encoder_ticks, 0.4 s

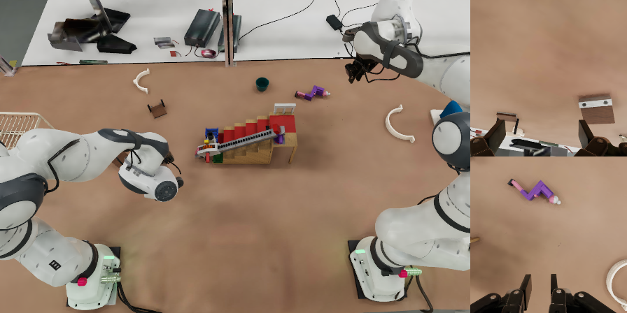R joints -24 16 30 -100 -7 113 -11, 621 -480 286, 0 1 -100, 35 -94 -1, 27. L joints -37 4 -11 -154 82 134 27, 379 319 101, 62 36 -70, -55 83 -7, 87. Camera -157 -10 1206, 44 0 -90, -2 -100 -1
1780,2228,2388,907,1966,3332,1918,27,1632,2088,1923,297,2981,3569,2353,87

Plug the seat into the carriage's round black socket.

1780,2228,2388,907,1966,3332,1918,26,1707,2033,1985,266,2879,3642,2451,87
